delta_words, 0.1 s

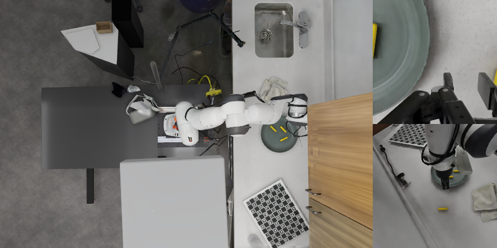R 752 1910 96, 11 99 5, 51 -10 85, 33. Camera 2010, 1 100 2, 100 -1 0

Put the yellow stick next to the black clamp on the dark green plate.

R right 56 down 17 away 39 tipnear 2 cw 3 tipleft 1 open 17
